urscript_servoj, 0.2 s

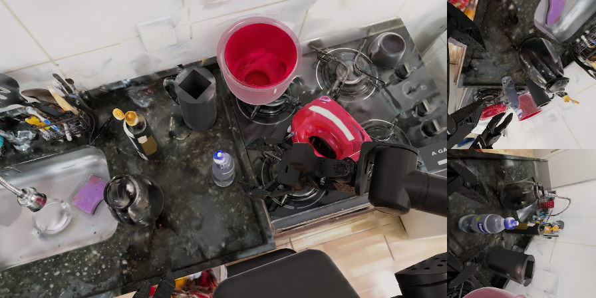R joints -11 -70 37 -138 -54 22 1, 369 -55 296, 46 75 -46, 85 -52 0, 82. L joints -76 128 -156 -153 82 -14 -4, 189 178 271, 71 -51 -48, 8 -62 78, 95. Camera 156 45 1170, 28 -8 -95, -28 -96 0
servoj([-0.1883, -1.2288, 0.6439, -2.4130, -0.9467, 0.3901, 0.0229]) # right
rq_move(34) # right
servoj([-1.3265, 2.2321, -2.7172, -2.6668, 1.4308, -0.2359, -0.0758]) # left
rq_move(0) # left

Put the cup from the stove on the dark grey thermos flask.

rq_move(35) # right
servoj([-1.4256, 2.2165, -2.8677, -2.6390, 1.4039, -0.2695, -0.0669]) # left
